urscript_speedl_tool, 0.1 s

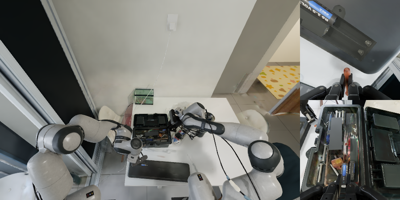R 158 992 613, -57 82 -2, -3 0 100, 13. L -112 1130 456, -12 97 20, -86 0 -51, 10. Camera 1146, 1 73 69, 100 -2 0

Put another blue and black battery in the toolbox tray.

speedl(in_tool([0.000, 0.000, 0.000, 0.00, 0.00, 0.00]), a=5) # right
rq_move(254) # right
speedl(in_tool([0.000, 0.000, 0.000, 0.00, 0.00, 0.00]), a=5) # left
rq_move(254) # left
